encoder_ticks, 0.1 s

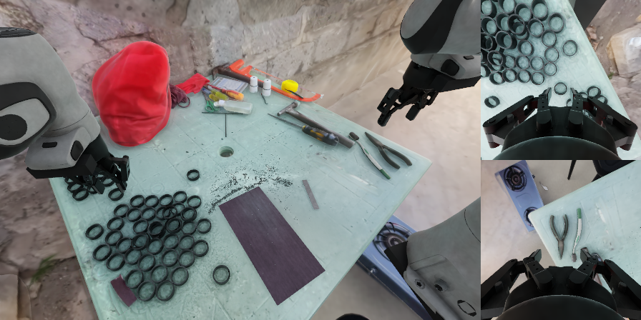R joints -33 -11 15 -166 7 156 110, 322 -518 103, 0 0 -100, 0 100 0, 85. L joints -12 10 -13 -156 9 165 112, 358 224 39, 0 0 -100, 17 98 0, 42. Camera -29 20 464, 66 -19 -73, -28 -96 0
1668,1921,2219,155,2126,3818,3300,85,1914,2159,1906,276,2150,3929,3325,42

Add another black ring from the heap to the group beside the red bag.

1668,1921,2219,155,2126,3818,3300,85,1906,2177,1916,280,2167,3942,3311,41
